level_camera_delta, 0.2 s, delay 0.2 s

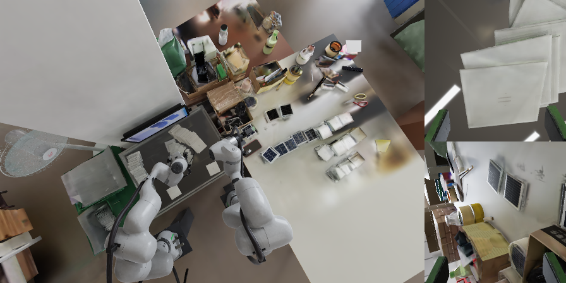R 248 1082 224, 75 45 49, -38 89 -24, 91. L -212 1314 33, -2 99 13, 16 -13 98, 91. Camera 1364, 0 99 14, 100 0 0

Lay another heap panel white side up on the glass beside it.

L497536504500501498500
